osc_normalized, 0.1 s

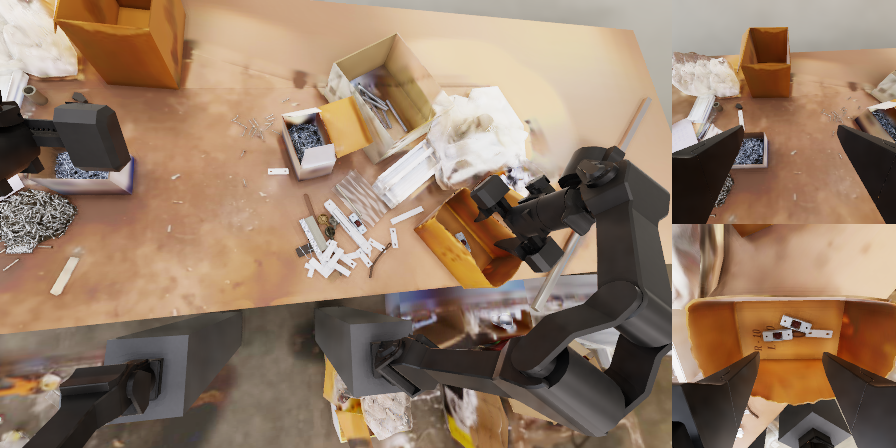R 248 -432 119, 1 0 -100, -80 -60 -1, 58. L 351 233 291, 77 0 -63, -1 -100 0, 86. Camera 141 -21 630, 23 -18 -96, -4 -98 17

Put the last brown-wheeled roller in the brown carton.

[0.019, 0.116, 0.091, 0.006, -0.007, -0.004, -0.37, 0.000, 0.000, 0.000, 0.000, 0.000, 0.000, -0.99]
